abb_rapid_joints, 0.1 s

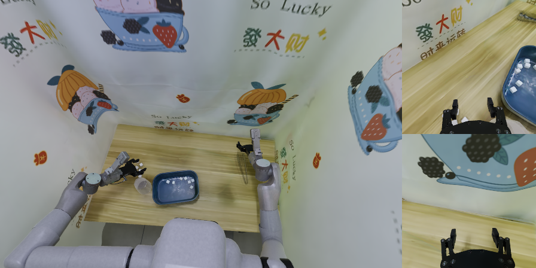R joints 15 15 -7 -103 21 61 -2, 563 -228 142, 79 14 -60, 17 -99 -1, 70. L joints -75 94 105 -102 -64 3 -30, 412 335 121, 57 -56 -61, -71 -71 -1, 59. Camera 74 -11 1181, 46 3 -89, 6 -100 0
T_ROB_R: MoveAbsJ [14.5,15.3,-6.7,-102.7,21.0,61.3,-1.9], vmax, fine, tool0;
T_ROB_R: g_MoveTo 70.0;
T_ROB_L: MoveAbsJ [-74.7,93.6,104.6,-101.7,-63.8,2.6,-29.9], vmax, fine, tool0;
T_ROB_L: g_MoveTo 58.9;

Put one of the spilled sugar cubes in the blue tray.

T_ROB_L: MoveAbsJ [-77.7,88.0,101.1,-96.2,-57.2,11.5,-37.1], vmax, fine, tool0;
T_ROB_L: g_MoveTo 27.1;
